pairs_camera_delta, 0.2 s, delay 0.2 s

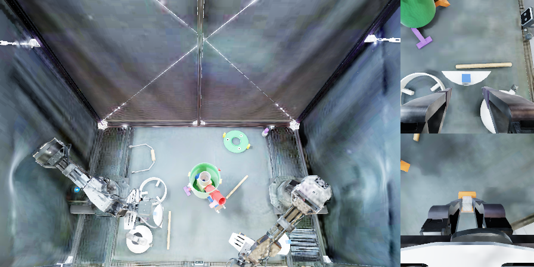R 194 482 1038, -2 16 99, 86 50 -7, 14. L -227 340 973, 49 41 77, -3 89 -46, 38. Camera 1228, 1 -45 -89

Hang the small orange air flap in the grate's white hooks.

R: position x=-25 y=-49 z=-33 rotation rx=+16.6 ry=-7.8 rz=+36.8 grip=-14 | L: rotation rx=+0.0 ry=+0.0 rz=+0.0 grip=+1
